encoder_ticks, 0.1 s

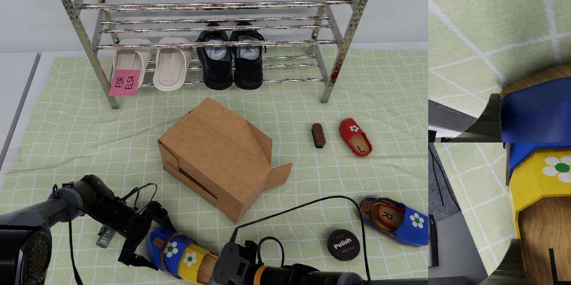R joints 67 95 -33 2 -11 -1, 148 41 48, 27 62 -74, 91 -41 -1, 64. L joints -4 103 -44 -41 59 -39, 211 164 23, -27 -57 -78, 91 -42 -1, 83. Camera 6 50 777, 54 -2 -84, -3 -100 0
2807,3127,1672,2075,1920,2036,64,2001,3220,1543,1580,2724,1599,83

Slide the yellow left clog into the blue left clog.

2803,3172,1617,2082,1932,2028,23,1999,3222,1538,1588,2728,1599,43
